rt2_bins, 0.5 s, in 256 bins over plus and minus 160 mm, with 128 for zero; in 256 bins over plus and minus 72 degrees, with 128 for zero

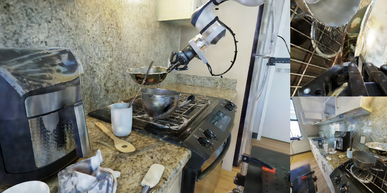R 628 -337 252, 61 42 -67, 54 40 74, 10. Camera 209 551 355, 52 -81 -25, -84 -55 2

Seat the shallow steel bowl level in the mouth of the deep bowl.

0 89 140 123 128 129 128 254
